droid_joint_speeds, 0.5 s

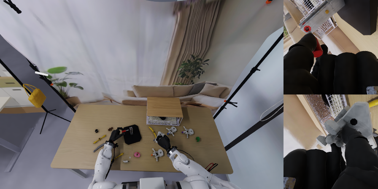R joints -101 -30 57 -127 -105 15 6, 406 -153 196, 60 7 -80, -66 -52 -54, 16, tips 5 -132 205, 13 -150 194, -20 -127 106, -7 -125 94, 13 -116 90. L joints 85 -66 -77 -65 17 -34 7, 520 193 117, 27 -96 1, 96 27 -1, 14, tips -11 141 204, 5 157 195, -19 130 105, -5 128 94, 12 123 87. Camera -52 61 1270, 67 -4 -74, -5 -100 1

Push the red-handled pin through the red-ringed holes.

[0.36, -0.20, -0.22, 0.09, -0.40, -0.39, -0.06, 1.00, 0.000, 0.000, 0.000, 0.000, 0.000, 0.000, 0.000, 0.000, 0.000, 0.000, 0.000, 0.000, 0.000, 0.000, 0.000, 0.00, 0.00, 0.00, 0.00, 0.00, 0.00, 0.00, 0.97, 0.002, -0.001, 0.000, 0.000, 0.000, 0.000, 0.000, 0.000, 0.000, 0.000, 0.000, 0.000, 0.000, 0.000, 0.000]
